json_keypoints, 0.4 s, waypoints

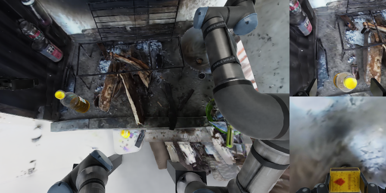R 795 -394 135, 0 0 -100, -56 -83 0, 48. L 404 373 410, 47 -2 -88, -5 -100 0, 88. Camera 239 -52 813, 29 4 -95, 5 -100 -3
{"right": {"points": [795.0, -394.6, 255.3, 813.9, -366.0, 135.4, 776.4, -422.2, 135.1]}, "left": {"points": [348.2, 375.8, 516.1, 401.8, 319.5, 410.0, 407.2, 427.0, 410.2]}}

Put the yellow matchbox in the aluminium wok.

{"right": {"points": [804.1, -403.4, 163.5, 822.4, -374.9, 43.7, 785.9, -430.8, 43.4]}, "left": {"points": [348.4, 375.6, 516.2, 402.0, 319.4, 410.1, 407.3, 426.8, 410.4]}}
